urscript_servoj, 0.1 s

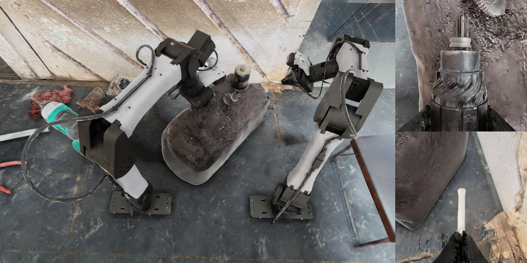R joints -22 122 107 -79 -47 -103, 416 -262 150, 22 70 -68, 97 -23 8, 5. L joints -32 91 91 -74 6 16, 277 40 213, 17 -22 -96, -75 -66 2, 40. Camera -164 30 842, 47 2 -88, 3 -100 -1
servoj([-0.3840, 2.1331, 1.8620, -1.3813, -0.8157, -1.7960]) # right
rq_move(241) # right
servoj([-0.5547, 1.5912, 1.5862, -1.2911, 0.1013, 0.2711]) # left
rq_move(146) # left

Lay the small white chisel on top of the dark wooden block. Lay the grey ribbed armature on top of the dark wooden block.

servoj([-0.3961, 2.0224, 1.7633, -1.4177, -0.8156, -1.7866]) # right
rq_move(255) # right
servoj([-0.6460, 1.5692, 1.5489, -1.3084, 0.0231, 0.1121]) # left
rq_move(255) # left
